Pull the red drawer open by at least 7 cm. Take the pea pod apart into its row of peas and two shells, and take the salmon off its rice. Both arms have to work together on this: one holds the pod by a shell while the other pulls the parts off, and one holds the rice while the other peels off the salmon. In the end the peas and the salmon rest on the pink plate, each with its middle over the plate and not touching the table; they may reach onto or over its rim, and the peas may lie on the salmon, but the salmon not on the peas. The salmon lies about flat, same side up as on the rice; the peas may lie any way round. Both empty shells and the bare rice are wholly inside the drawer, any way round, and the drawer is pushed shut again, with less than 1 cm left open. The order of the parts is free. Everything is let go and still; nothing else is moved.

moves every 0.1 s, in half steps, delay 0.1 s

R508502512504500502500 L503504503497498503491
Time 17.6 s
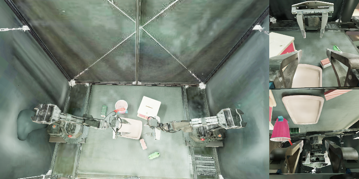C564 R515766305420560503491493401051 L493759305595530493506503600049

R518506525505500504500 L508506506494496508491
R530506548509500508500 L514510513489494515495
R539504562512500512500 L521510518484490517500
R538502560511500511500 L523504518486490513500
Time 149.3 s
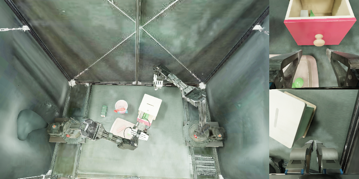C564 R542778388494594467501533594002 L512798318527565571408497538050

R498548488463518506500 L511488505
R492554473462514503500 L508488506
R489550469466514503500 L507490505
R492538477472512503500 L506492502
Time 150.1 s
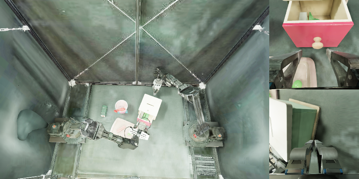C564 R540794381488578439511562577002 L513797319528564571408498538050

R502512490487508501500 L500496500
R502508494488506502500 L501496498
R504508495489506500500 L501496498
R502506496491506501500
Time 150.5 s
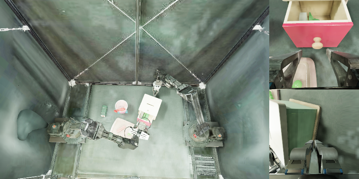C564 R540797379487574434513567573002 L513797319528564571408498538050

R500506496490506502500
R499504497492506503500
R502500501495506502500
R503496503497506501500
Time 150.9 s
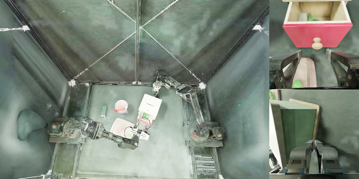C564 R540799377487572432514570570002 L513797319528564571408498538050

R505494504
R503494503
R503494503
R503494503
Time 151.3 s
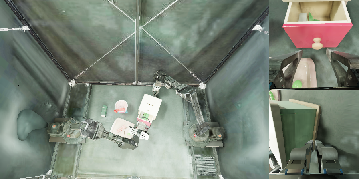C564 R540799378486572431515570570002 L513797319528564571408498538050

R503494503
R502496501
R500496500
hold
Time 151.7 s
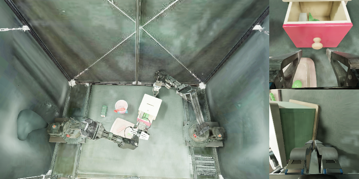C564 R540799378485571431516571569002 L513797319528564571408498538050

hold
R498496499
hold
R499496502
R499496502
R499496502
hold
R497496501
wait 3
R497498497 L501500507
R492496488 L504500511
R489498476 L507498518
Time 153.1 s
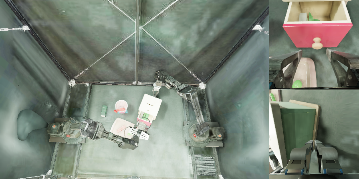C564 R540798378484571432516570570002 L513797319528564571408499538050

R486496468 L512498529
R482498462 L513498536
R482500462 L515498537
R485502465 L517498536
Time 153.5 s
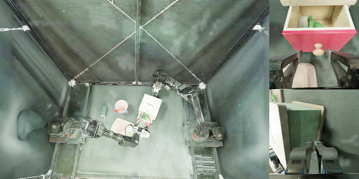C564 R538797373484571432516570570002 L515797324528565571408498538050

R487504468 L519500537
R488502471 L520500545501498498500
R487502468 L518504549
R487504470496496500500 L513506540
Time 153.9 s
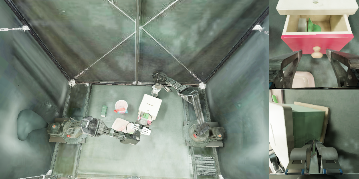C564 R537797371483572433517569570001 L518795329529565571408500538050

R485504470496494500500 L511510535
R484506467494494499500 L510512533
R483504464496494500500 L508512532
R482504466496494500500 L508514532
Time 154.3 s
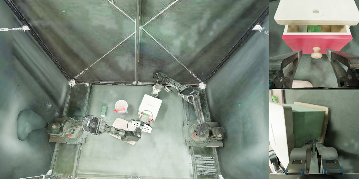C564 R537797370482572433517569570001 L519795332529564571408500538050

R483504469496494500500 L506514531
R483504469496494500500 L506512531
R484504471496494498500 L506512527
R486504472496494498500 L506514527
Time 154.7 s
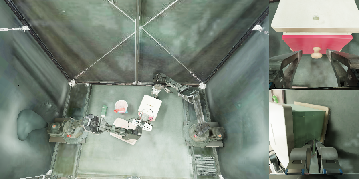C564 R537797370482572433517570570001 L520795335529564571408500538050

R486504472496492498500 L504512521
R486504477496494500500 L503512519
R491504485 L500512515
R501504494 L500512515
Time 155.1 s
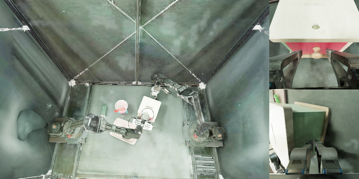C564 R535797367484571432515570570001 L520795335529564571408500538050

R502504496 L500512515
R502504496 L499510517
R502504496498500499505 L500508515
R502504496498500499505 L497506516
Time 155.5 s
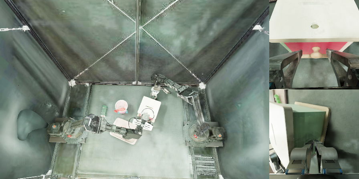C564 R535797367484571432515570570001 L521796335529564571408499539050

R502504496 L498504514
R502504496498500499505 L498502514
R501504498498500499505 L498502514
R501504498 L496502514
R502504496 L497502516
R502504496 L496502514
R502504496 L496500514
R505504504 L493498506
R508504512 L490500498
R512496527498500499540 L483494480
R517488538498500499540 L475486461
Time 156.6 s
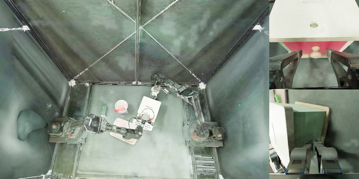C564 R536796368485571431515570570024 L520796335528564571407499537051

R518468538498500499536 L466478437497500501500
R517454536500502500517 L463466414494504499500
R515466530500504500506 L474472419494506499500
R515462530 L470478409488508502500
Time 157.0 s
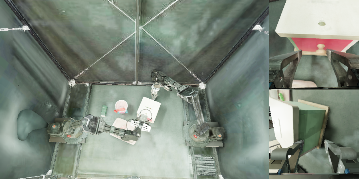C564 R536791370487570430514572568049 L515794330526566571407499535051

R516452533502506501500 L458482406483508504500
R515448530504506502500 L457484408481508503500
R515456530506506502500 L451488405481508505500
R515464530506506502500 L447494401478508506500
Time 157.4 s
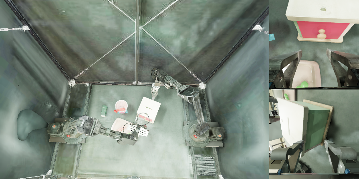C564 R536784370487569429513572568049 L508792319524574563406501535051

R517470531506506501500 L446494403478510506500
R517476531506506501500 L445496400478510506500
R515484530506506501500 L443496399478512506500
R516490529504506500500 L441498403478510506500
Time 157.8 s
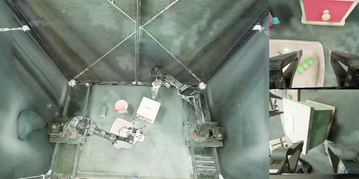C564 R536781371487569429513572568049 L501792308523581554407502537051

R516492529504506502500 L441506403477510508500
R516494529504506500500 L440514402476508509500
R516494529504508500500 L444514408479508508500
R514496523504506500500 L450520420483508510500
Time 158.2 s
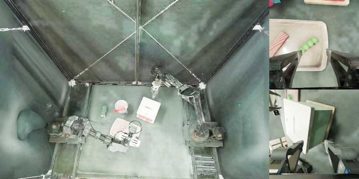C564 R537780373486570430514572568049 L492794296520588542407503537051

R509498515 L456522431485506511500
R503500508 L462522440487506510500
L465522446490506509500
L467518449492506508500
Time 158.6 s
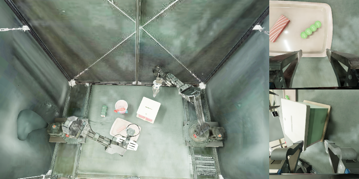C564 R538780374485571431515571569049 L489797291517592536407503536051

L471516455495508507500
L473518460497508507500
L473520462497508507500
L472522460497506507500
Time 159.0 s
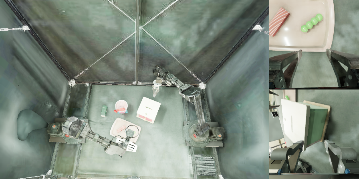C564 R538780374485571431515571569049 L487798288515593534407502536051

L471522461497506507500
L473522462497506507500
L476518466498508506500
L478514469498508506500
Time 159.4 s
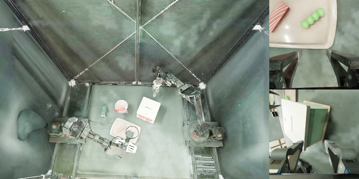C564 R538780374485571431515571569049 L486800286513594533407501536051

L478512471498506504500
L479512473498506504500
L479512473500508504500
L480510472500508504500
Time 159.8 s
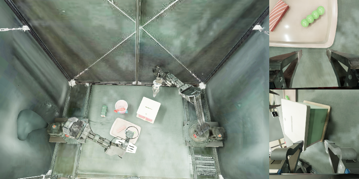C564 R538780374485571431515571569049 L485800285513594532407500537051

L483506478
L489504489
L494504498
hold
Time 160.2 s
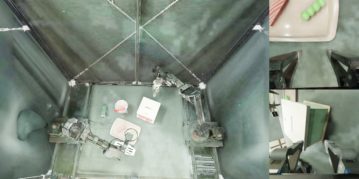C564 R538780374485571431515571569049 L484801283513594532408499539051

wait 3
L500506500
L504514502498500499500
L503524508
L504530515
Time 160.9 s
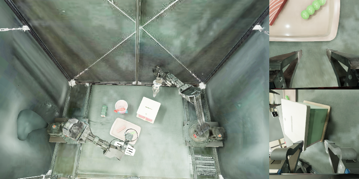C564 R538780374485571431515571569049 L484803283513594531408499540051

L510524522501496498500
L516514529501494498500
L522506531499490497500
L525502528499486497500
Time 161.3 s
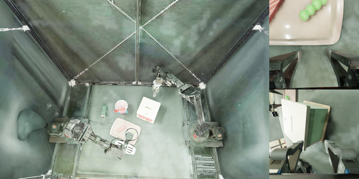C564 R538780374485571431515571569049 L484807286512594532408499538051

L531498524499484497500
L537494520499482497500
L536494522499482497500
L535494524499482497500
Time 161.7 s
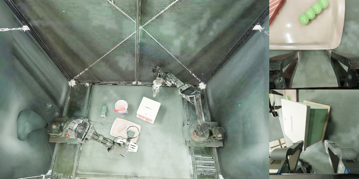C564 R538780374485571431515571569049 L488807289509594533405498531051

L535492524500480496500
L535492524500480496500
L533492520498482495500
L529492519497486497500
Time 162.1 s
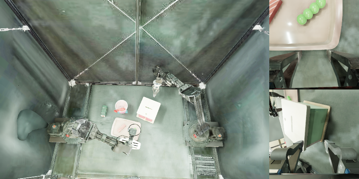C564 R538780374485571431515571569049 L492807292506594534402498522051

L524492515499490497500
L519492512500492496500
L513490501500496496500
L511486494500496496500
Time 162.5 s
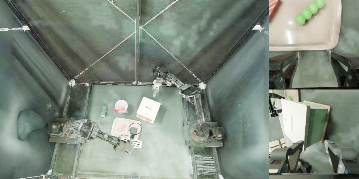C564 R538780374485571431515571569049 L493807293504594534402498518051

L510466482
L508450471
L508424466
L510400467496498494500
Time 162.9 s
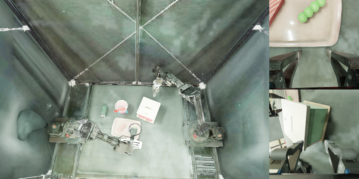C564 R538780374485571431515571569049 L492801290502594535402496517051

L510404476497498492500
L510420482496500494500
L509448489498500495500
L511464494496500494500
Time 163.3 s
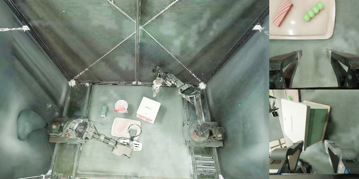C564 R538780374485571431515571569049 L491793288502594535402496517051

L513474495497500492500
L513476495497500492500
L513478495499500493500
L513478495499500493500
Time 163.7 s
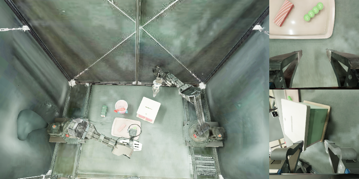C564 R538780374485571431515571569049 L492791287503594534402497517051

L510484498
L507488499
L504492500
hold
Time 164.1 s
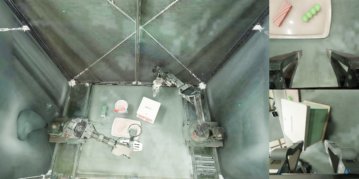C564 R538780374485571431515571569049 L493790287505594534402499517051

hold
hold
hold
hold
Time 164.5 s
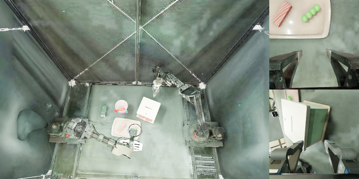C564 R538780374485571431515571569049 L493789287505594534402499517051

hold
hold
hold
hold
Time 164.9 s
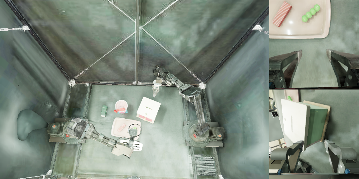C564 R538780374485571431515571569049 L493789287505594534402499517051

hold
hold
hold
hold
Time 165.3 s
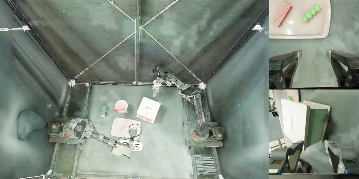C564 R538780374485571431515571569049 L493789287505594534402499517051

done
